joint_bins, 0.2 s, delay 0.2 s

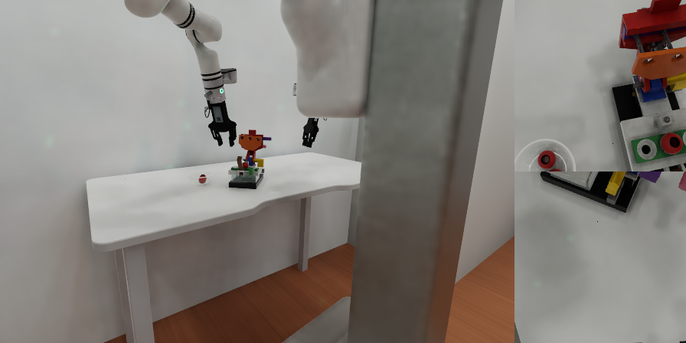R joints 44 62 -146 -102 81 54 -15, 290 -203 129, 7 20 -98, 92 -38 -1, 33. L joints -46 -70 -44 -102 -73 57 179, 332 140 157, 17 -29 -94, -85 -53 1, 35. Camera -428 576 273, 78 -58 -24, -60 -80 0

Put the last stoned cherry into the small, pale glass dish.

128 128 128 128 128 128 128 139 131 130 128 119 133 127 125 146
